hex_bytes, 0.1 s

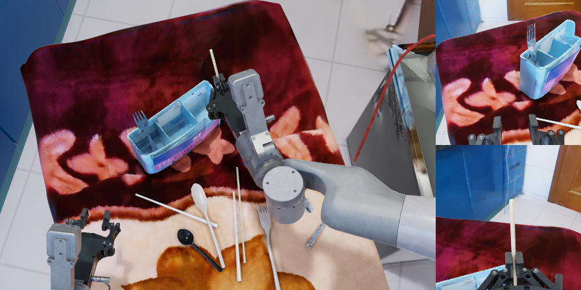R 4 868 440, -37 27 89, 91 -5 40, 3. L -210 923 206, 8 43 90, 100 0 -8, 31. Camera 1097, 0 94 35, 100 0 0

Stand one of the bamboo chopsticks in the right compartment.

7F67A48838048AD7D6FFF8008008008008008008C9
